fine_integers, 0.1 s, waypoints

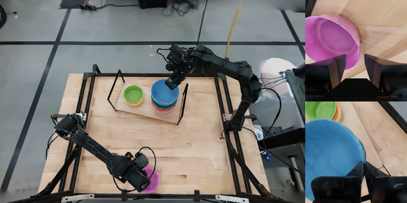R 181 -102 224, 5 30 -95, 76 -63 -16, 2. L -247 66 57, 0 -34 -94, 75 63 -23, 31. Camera -255 4 932, 42 1 -91, 1 -100 0
18058,-10226,22391,-26147,-11858,-2495,229,-24724,6636,5657,12126,27044,-4761,3109

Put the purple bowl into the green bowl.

18012,-10316,21164,-26097,-11856,-2460,0,-24703,6642,4668,12160,27020,-4761,0
